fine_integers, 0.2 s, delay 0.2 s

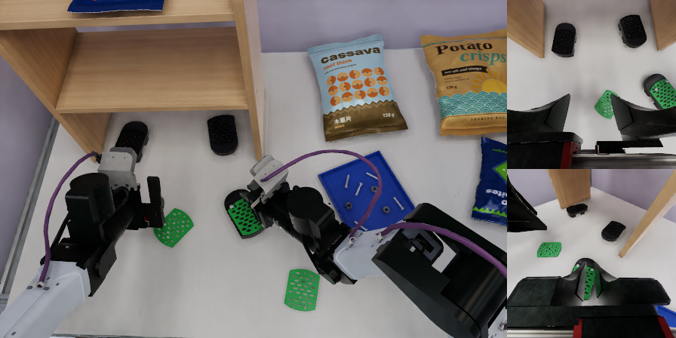R 337 73 79, 65 74 -19, 75 -66 -1, 17. L 316 290 84, 81 -3 -59, -5 -100 -1, 83. Camera -14 -12 852, 46 9 -88, 4 -100 -8
33703,7348,7881,-18965,-8535,-15647,1667,31581,28966,8424,27826,-685,14209,8309

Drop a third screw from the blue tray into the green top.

33240,1615,8493,-20074,-10989,-12754,1582,31572,28967,8416,27826,-703,14197,8308
